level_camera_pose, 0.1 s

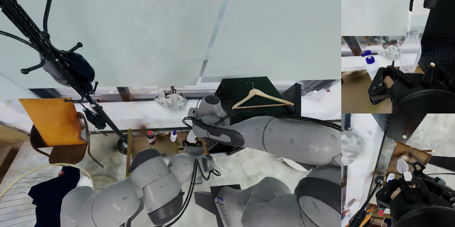R 215 792 348, 1 100 -1, 44 -1 -90, 30. L 205 934 344, 4 27 96, 100 0 -4, 85. Camera 1737, 3 86 51, 100 -4 0
R554698337501600499544499410030 L551733336504527596600500496085

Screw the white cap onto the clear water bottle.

R553701339500600500546500411000 L553736340506526596600500493085
